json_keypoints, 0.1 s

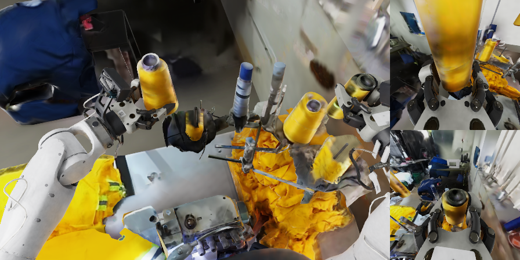R 467 -357 565, 99 11 -3, 11 -99 0, 47. L 608 -2 452, 45 -89 0, -89 -45 0, 73. Camera 167 18 1061, 48 -11 -87, -22 -98 0
{"right": {"points": [348.0, -369.5, 568.9, 463.7, -323.5, 564.8, 470.8, -390.0, 564.7]}, "left": {"points": [553.6, 105.0, 451.8, 566.6, -23.1, 451.8, 649.8, 19.4, 451.4]}}

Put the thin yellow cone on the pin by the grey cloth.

{"right": {"points": [335.1, -405.6, 548.9, 452.7, -380.1, 542.4, 455.3, -401.5, 542.5]}, "left": {"points": [551.7, 80.3, 446.7, 582.9, -38.5, 446.7, 629.8, -14.6, 446.6]}}
